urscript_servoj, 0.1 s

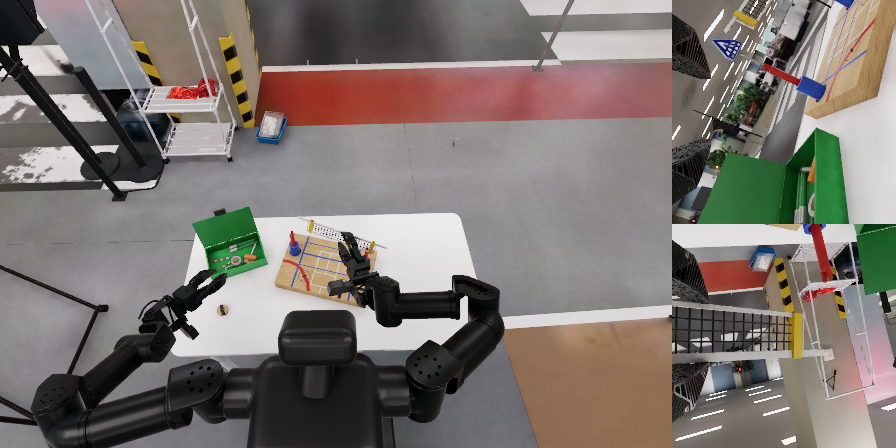R joints -71 -51 101 -134 -12 57 -38, 531 -67 258, 93 36 -10, 17 -16 97, 56. L joints -82 106 -119 -116 -89 16 25, 423 355 226, 80 -55 -25, 43 81 -41, 57. Camera -108 -42 1327, 55 -1 -84, -2 -100 -1
servoj([-1.2338, -0.8845, 1.7590, -2.3301, -0.2010, 0.9981, -0.6631]) # right
rq_move(104) # right
servoj([-1.4350, 1.8533, -2.0779, -2.0184, -1.5535, 0.2754, 0.4315]) # left
rq_move(101) # left

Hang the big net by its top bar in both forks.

servoj([-1.2241, -0.8064, 1.8234, -2.2796, -0.1438, 1.0327, -0.6888]) # right
rq_move(215) # right
rq_move(100) # left
